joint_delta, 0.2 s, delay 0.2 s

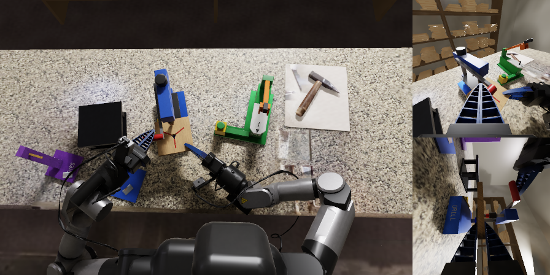R joints -66 -47 92 -118 56 47 -62, 401 113 108, 58 81 -1, 0 0 100, 14. L joints 5 56 32 -140 79 51 94, 409 223 230, 80 -54 -26, -56 -83 0, 0. Camera 147 1 1083, 28 5 -96, 2 -100 -4

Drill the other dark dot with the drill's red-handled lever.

R500500500500500500500486 L480525522499515515472500
